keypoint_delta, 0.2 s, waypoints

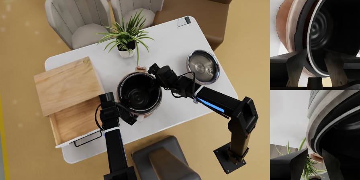R 113 829 308, -35 82 45, -77 2 -64, 30. L -44 818 164, 36 85 38, 64 -53 55, 30. Camera 1064, 0 96 28, 100 0 0

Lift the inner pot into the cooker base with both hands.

R498496498497502498491499491 L497504500487509499486504496
